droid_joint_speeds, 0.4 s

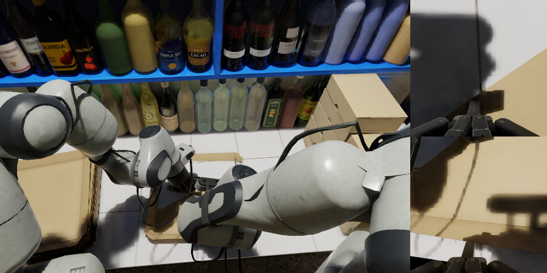R joints 46 -8 12 -168 63 169 -5, 230 -13 90, 3 29 -96, 3 -96 -29, 0. L joints 16 28 -42 -144 -2 168 -20, 393 25 16, -8 -31 -95, 2 -95 31, 0. Camera -110 -21 962, 64 -1 -77, -2 -100 0

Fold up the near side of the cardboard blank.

[0.26, 0.35, 0.11, 0.23, 0.76, 0.24, -0.44, 1.00, 0.00, 0.00, 0.00, 0.00, 0.00, 0.00, 0.00, 1.00]
